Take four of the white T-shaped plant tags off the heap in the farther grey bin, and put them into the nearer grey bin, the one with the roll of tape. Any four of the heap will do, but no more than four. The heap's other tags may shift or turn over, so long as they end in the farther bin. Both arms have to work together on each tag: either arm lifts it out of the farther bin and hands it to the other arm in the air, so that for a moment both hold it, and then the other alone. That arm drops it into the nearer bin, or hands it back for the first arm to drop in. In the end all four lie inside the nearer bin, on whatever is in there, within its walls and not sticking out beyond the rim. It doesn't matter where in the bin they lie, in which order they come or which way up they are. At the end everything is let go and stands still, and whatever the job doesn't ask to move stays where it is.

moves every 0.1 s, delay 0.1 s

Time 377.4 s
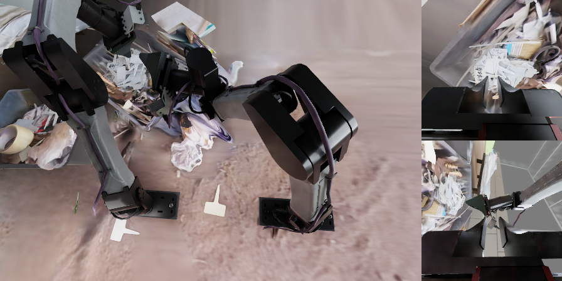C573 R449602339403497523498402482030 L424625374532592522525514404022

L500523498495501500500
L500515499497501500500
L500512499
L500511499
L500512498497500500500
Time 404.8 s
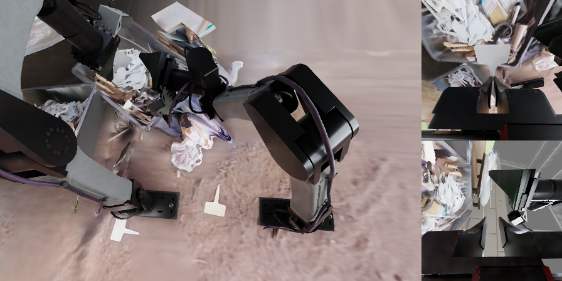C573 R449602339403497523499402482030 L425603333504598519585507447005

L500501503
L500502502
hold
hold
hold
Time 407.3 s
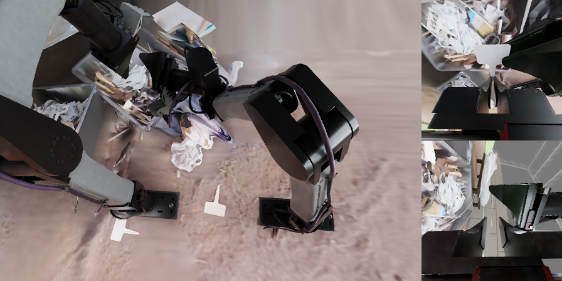C573 R449602339403497523499402482030 L437603334507598520578507438005

L499498501
L499499501
L499499502
L499499502
L499499501
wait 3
R500500500500500500470
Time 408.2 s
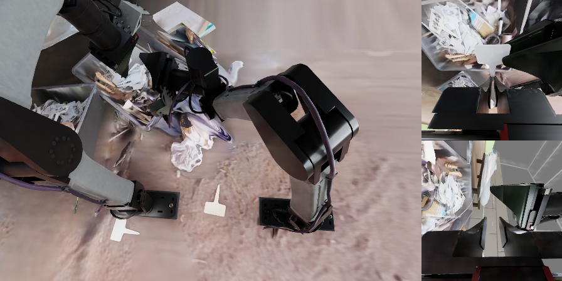C573 R449602339403497523499402482030 L437602334507597521578508438005

R500500500500500500470
R500500500500500500486
hold
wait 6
L500500500500500500521
L500500500500500500521
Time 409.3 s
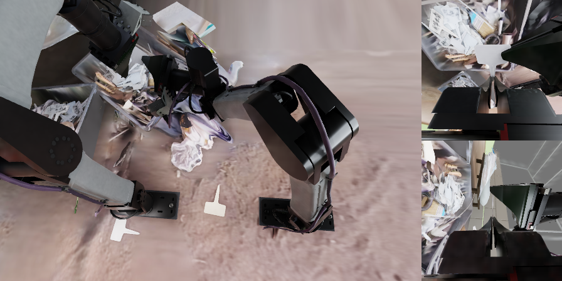C573 R449602339403497523499402482001 L437602334507597521578508438009

L500501500500500500517
hold
hold
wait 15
L500500500500500500475
L500500500500500500475
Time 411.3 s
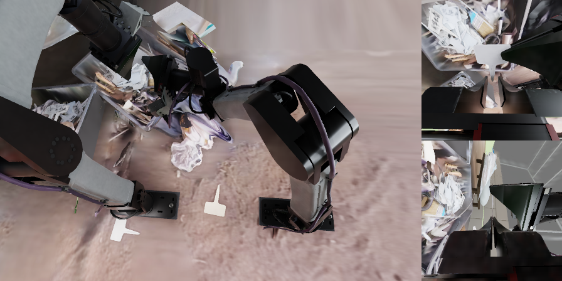C573 R449602339403497523499402482001 L437602334507598521578507438012

L500500500500500500488
hold
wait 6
R500500500500500500530
R500500500500500500530
R500500500500500500522
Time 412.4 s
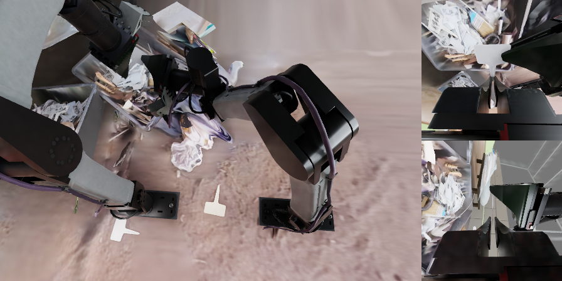C573 R449602339403497523499402482029 L437602334507598521578508438005

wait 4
L493500499500498500496
L487500499500496500496
L471501496500490500496
L455501493500485500496
L436505485499480499496
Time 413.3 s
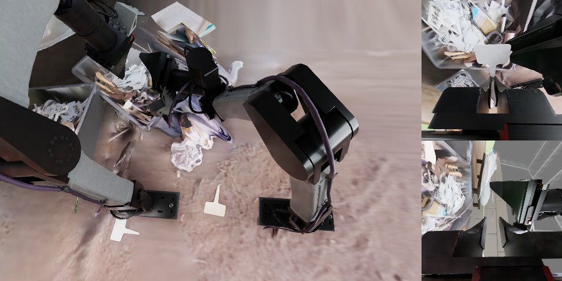C573 R449602339403497523498402482030 L430603333505598520583507445005

L425508479498478498496
L420511475497478498496
L421513475497479497496
L424517476497480496496
L424521478496481494496
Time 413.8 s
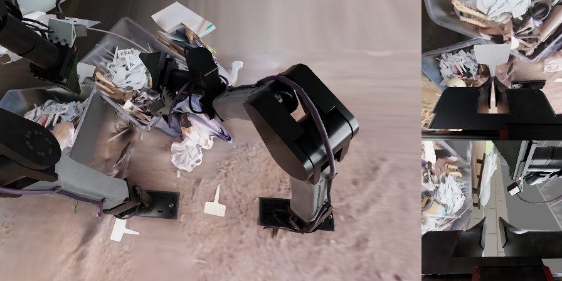C573 R449602339403497523498402482030 L396605320498598518597506478005

L424527482496482494496
L426531483496482494496
L443542486495486495496
L457550490494489495496
L470552496495493497496
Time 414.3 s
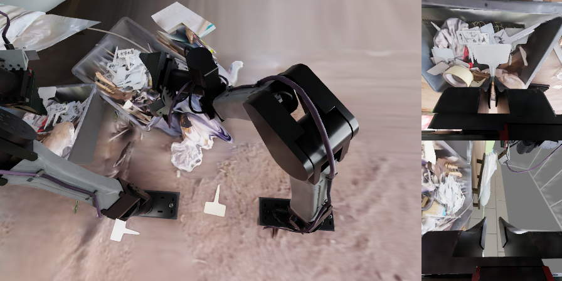C573 R449602339403497523498402482030 L368617310499599512600500505005

L475552499495494498496
L482543499496495499496
L484535498496495499496
L489525497497496500496
L492519498497497499496
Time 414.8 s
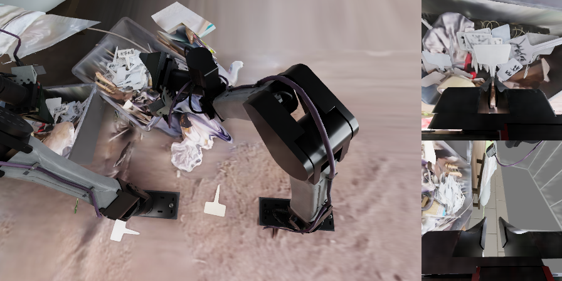C573 R449602339403497523498402482030 L363628311500599510600499509005

L495517497497498499496
L496516497497498498496
L496516497497498498516
L496515496496498498516
L497514496497498498513
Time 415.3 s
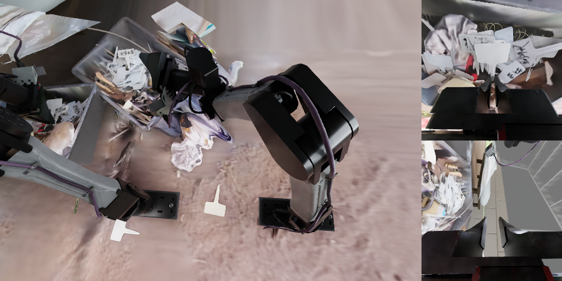C573 R449602339403497523498402482030 L362630311500600509600499509019

L498508497
L498502499
L498502499
L499502499
L499502499
L499502499
L499502499
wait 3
L501492502502500500500
L503483504504500500500
L509458511511500501500
L514434518518500502500
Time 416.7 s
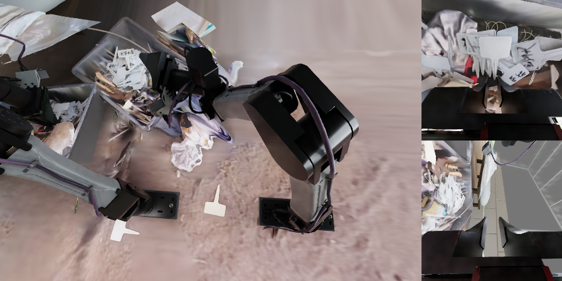C573 R449602339403497523498402482030 L361632311500600508599499511020

L528420536523499504500
L543412553526498506500
L559430568522497507500
L572453579517498505500
L573473581514496505500
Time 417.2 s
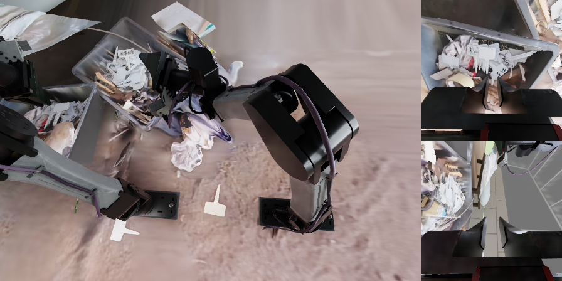C573 R449602339403497523498402482030 L374614327494596526599503512020

L564479578513492506500
L555482576513489508500
L551486578513488509500
L550501576512488508500
L550512573511489508500
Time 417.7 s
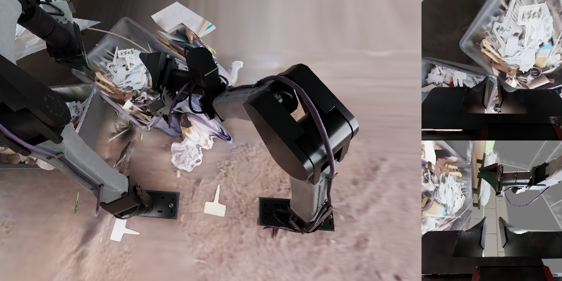C573 R449602339403497523498402482030 L397614353487594532598508517020

L542519561510490507500
L534520554511491506500
L523508541511492505500
L516497535512494504500
L509485527512496504500
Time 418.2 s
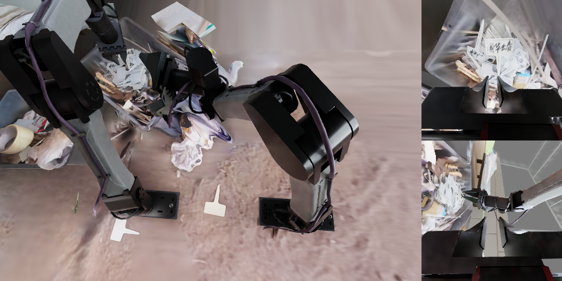C573 R449602339403497523498402482030 L412630370478592532596514525020

L507479521511498503500
L506478517509499502500
L508479515508500501500
L508480514508501501500
L509482513507501501500
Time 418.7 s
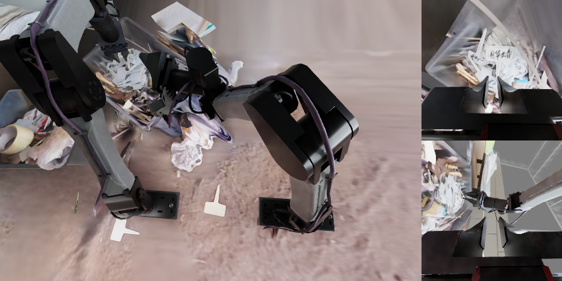C573 R449602339403497523498402482030 L411629372475591535595515529020

L508484511506501501500
L507485509505501501500
L504489505504501500500
L500492501
L498494500
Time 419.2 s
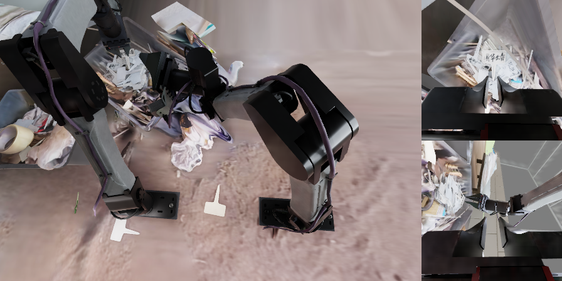C573 R449602339403497523498402482030 L413626375475589539595514528020

L499494499
L499494499
L499495499
L500495499
L501495499
L501496499
hold
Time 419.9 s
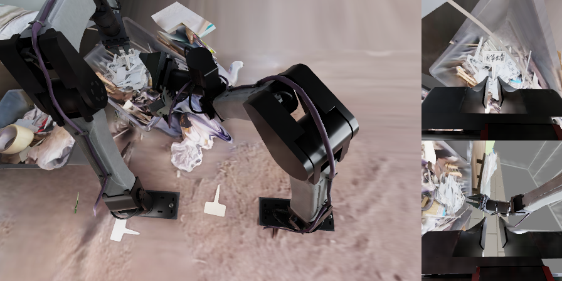C573 R449602339403497523498402482030 L413624376475588540595514529020

L501502498
L501504498
L501504498
L501504499
L501502500
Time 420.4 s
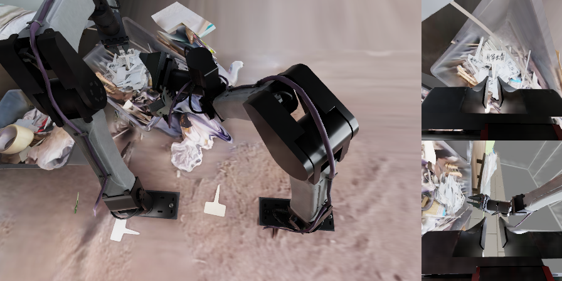C573 R449602339403497523498402482030 L413624375475588540595514529020

L501502500
hold
L501502500
hold
L499507499498499500500
L497512498497499500500
L497518498495499500500
L497525497494499500500
L497529497493499499500
L498534497492499499500
L498536496492499499500
L498535496492499499500
L498530496493499499500
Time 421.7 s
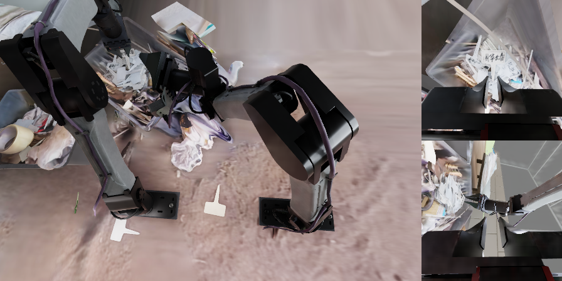C573 R449602339403497523498402482030 L413628375476589538595514528020

L498528497493499500500
L498527497494499500500
L498525497494499500500
L497523497494499500500
L497523497494499500500
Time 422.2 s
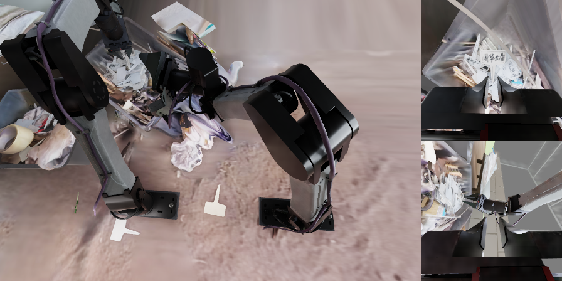C573 R449602339403497523498402482030 L413629375476590537595514528020

L497523497495499500500
L498518497495499500500
L497509499
L497502499
L497497500
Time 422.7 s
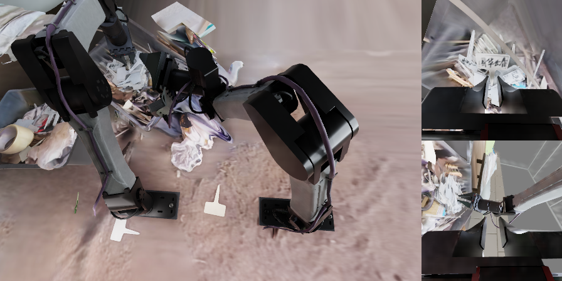C573 R449602339403497523498402482030 L413636374476592532595515527020

L497495499
L498496499
L498498498
L498499498
L498499499
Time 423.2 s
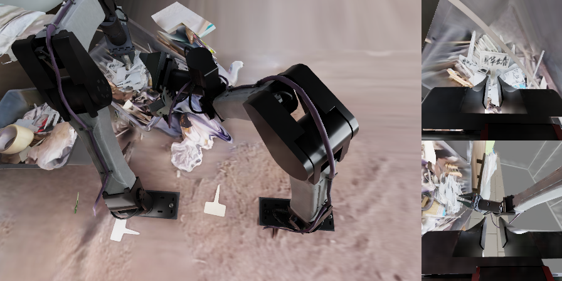C573 R449602339403497523498402482030 L413635374476592532595515528020

hold
hold
hold
hold
hold
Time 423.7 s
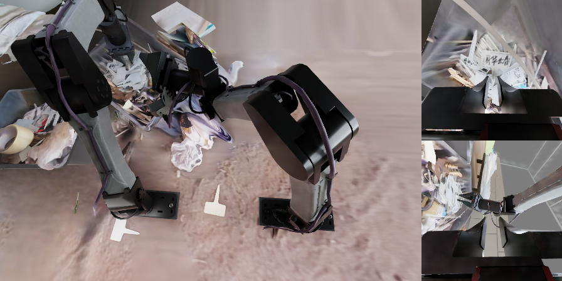C573 R449602339403497523498402482030 L413635374476592532595516528020

L497491501503500500480
L494482501505499500480
L490470501507498501491
L488458501510498501493
L498440489510509501493
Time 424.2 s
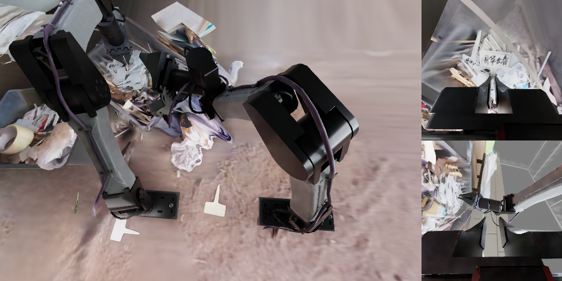C573 R449602339403497523498402482030 L410634374475591532594516530008

L508424476510521500493
L522422458508535498493
L530429447507544497493
L536449438504550496493
L538464435503552496493
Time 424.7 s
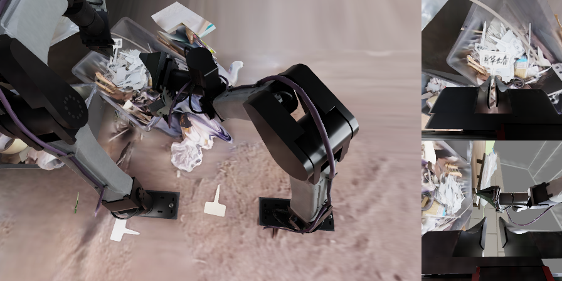C573 R449602339403497523498402482030 L414608358487588545599514501008

L537475441502549496493
L535479447502546496493
L529484462503536496493
L524490471502528496493
L519495482502519496493
